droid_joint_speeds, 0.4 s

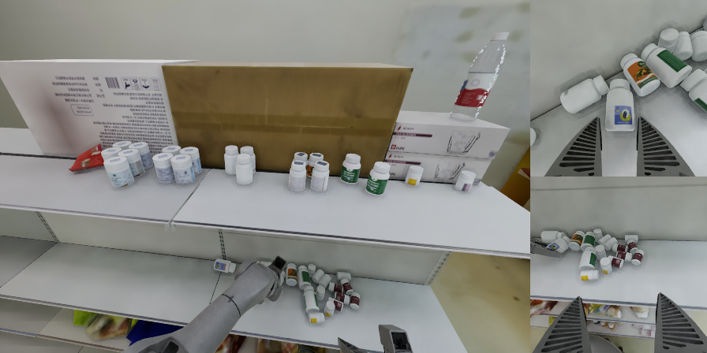R joints -100 0 6 -135 2 -44 5, 351 -258 131, 67 1 -74, -1 -100 -2, 119. L joints 32 0 38 -69 -3 54 5, 586 -6 38, 51 -12 -85, -54 -82 -21, 61. Base. Camera 58 24 855, 87 0 -50, 0 -100 0

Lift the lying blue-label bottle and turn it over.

[0.00, 0.00, 0.00, 0.00, 0.00, 0.00, 0.00, 0.01, -0.13, -0.09, 0.01, 0.37, 0.00, -0.22, -0.01, 0.48, 0.000, 0.000, 0.000]
